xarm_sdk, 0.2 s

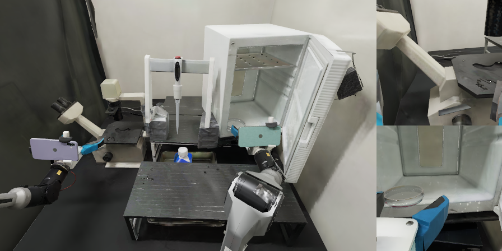R 537 -470 100, 100 -5 -3, -5 -100 1, 105. L 535 246 68, 100 -5 -4, -5 -100 -7, 116. Camera -171 -187 599, 83 -3 -56, -4 -100 0
right.set_servo_cartesian([537.2, -469.9, 99.7, 164.6, -88.3, 12.7])
right.set_gripper_position(768)
left.set_servo_cartesian([535.1, 246.3, 68.4, -118.3, -85.4, -64.7])
left.set_gripper_position(850)

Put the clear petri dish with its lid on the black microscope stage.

right.set_servo_cartesian([552.1, -464.5, 96.7, 165.4, -88.3, 12.9])
right.set_gripper_position(763)
left.set_servo_cartesian([535.1, 246.2, 68.5, -118.2, -85.4, -64.8])
